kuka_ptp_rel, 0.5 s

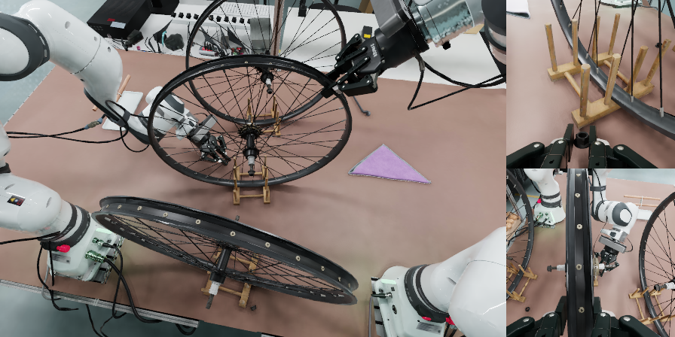R joints 51 -33 -13 -131 31 121 -71, 313 -154 491, -4 65 -76, 99 15 8, 30. L joints -7 29 -25 -131 -73 137 145, 351 123 43, -31 -72 -62, -93 35 6, 19. Camera -105 -63 839, 48 8 -87, 16 -99 0

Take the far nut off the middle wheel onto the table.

R: GRIP(0.0)
L: PTP_REL {A1 -0.27, A2 2.86, A3 -0.28, A4 1.37, A5 -0.69, A6 0.89, A7 3.23}
L: GRIP(0.3)
